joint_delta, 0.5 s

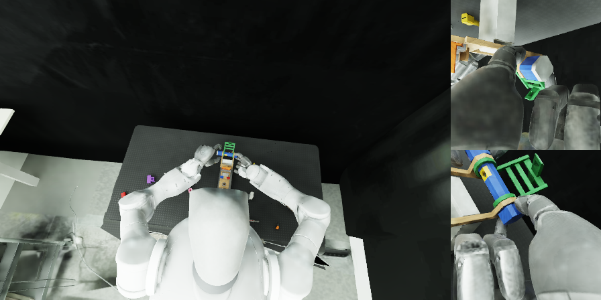R joints 74 -34 -12 74 44 -26 -4, 555 -46 116, 63 77 -5, 8 0 100, 22, tips -41 -82 195, -39 -111 195, -21 -77 97, -3 -80 91, 17 -87 79. L joints 54 -26 15 65 -119 -26 -10, 560 50 115, 41 -48 -77, 89 4 45, 41, tips -46 76 197, -45 124 197, -20 80 100, 0 82 92, 19 85 84. Camera 52 -12 1242, 43 2 -90, 10 -99 2

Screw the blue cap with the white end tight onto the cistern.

R500500500500500500500478t500501500i500500500m500500500 L655566508371798983526503t500500500i500500500
